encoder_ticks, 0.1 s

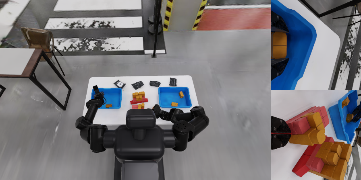R joints -58 -49 118 -90 -57 -18 -6, 399 -84 46, 46 69 -56, 83 -56 0, 2. L joints -28 35 -32 -64 66 21 33, 601 422 44, 65 29 -70, 41 -91 0, 56. Camera -197 2 1437, 52 2 -86, 0 -100 -2
1393,1488,3391,1029,1398,1843,1980,2,1730,2443,1689,1325,2803,2290,2426,56

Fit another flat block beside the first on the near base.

1393,1488,3392,1028,1395,1849,1980,2,1730,2443,1689,1325,2803,2290,2426,15
